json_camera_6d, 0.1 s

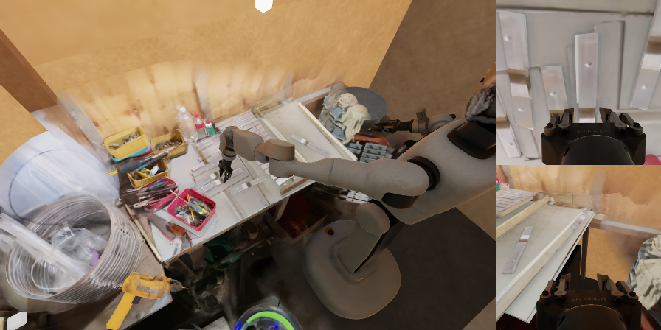R 720 -216 1289, -62 -11 78, 65 -62 43, 45. L -137 74 1254, -23 68 70, 52 69 -50, 45. Camera 1079, -1 -58 -81
{"right": {"position": [0.720, -0.216, 1.289], "rotation": [-0.439, -0.776, -0.453, 0.654, -0.622, 0.431], "gripper": 0.045}, "left": {"position": [-0.137, 0.074, 1.254], "rotation": [0.824, -0.251, 0.508, 0.519, 0.693, -0.500], "gripper": 0.045}}

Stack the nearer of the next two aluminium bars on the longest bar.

{"right": {"position": [0.720, -0.217, 1.289], "rotation": [-0.439, -0.776, -0.452, 0.654, -0.622, 0.431], "gripper": 0.046}, "left": {"position": [-0.137, 0.077, 1.258], "rotation": [0.824, -0.251, 0.508, 0.519, 0.694, -0.499], "gripper": 0.041}}
